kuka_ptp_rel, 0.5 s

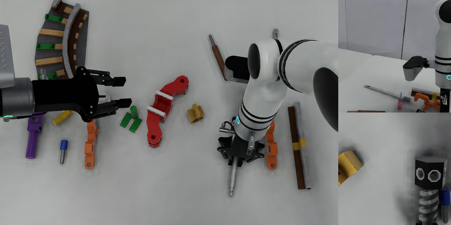R joints 95 110 -53 45 16 44 17, 298 -123 16, -18 3 -98, -17 -99 0, 12. L joints -29 -78 -46 -61 25 -56 108, 366 94 209, 22 -89 -39, -96 -26 7, 35. Camera 110 14 790, 35 0 -93, 0 -100 0

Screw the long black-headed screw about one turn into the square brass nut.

R: PTP_REL {A1 0.29, A2 -13.66, A3 10.45, A4 15.86, A5 -1.60, A6 -9.52, A7 -21.42}
R: GRIP(0.0)
L: GRIP(33.2)
